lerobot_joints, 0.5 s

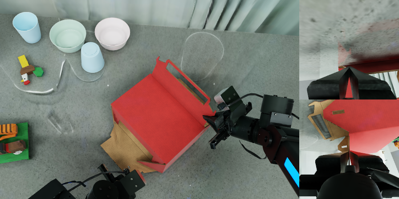R joints -10 103 62 -17 -42 -36, 419 -213 165, 48 58 -66, -66 73 18, 3. L joints -42 126 29 60 7 14, 278 -25 24, 50 -61 -61, 82 56 11, 0. Camera 168 6 853, 40 -9 -91, -2 -100 8
{"right_j1.pos": -10.3, "right_j2.pos": 103.4, "right_j3.pos": 62.0, "right_j4.pos": -17.3, "right_j5.pos": -41.7, "right_j6.pos": -35.7, "right_grip.pos": 3, "left_j1.pos": -41.7, "left_j2.pos": 125.8, "left_j3.pos": 29.2, "left_j4.pos": 60.0, "left_j5.pos": 6.7, "left_j6.pos": 14.2, "left_grip.pos": 0}

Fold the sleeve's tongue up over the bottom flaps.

{"right_j1.pos": -10.3, "right_j2.pos": 103.3, "right_j3.pos": 62.0, "right_j4.pos": -17.3, "right_j5.pos": -41.7, "right_j6.pos": -36.0, "right_grip.pos": 0, "left_j1.pos": -41.6, "left_j2.pos": 125.8, "left_j3.pos": 29.0, "left_j4.pos": 60.3, "left_j5.pos": 5.2, "left_j6.pos": 13.9, "left_grip.pos": 0}
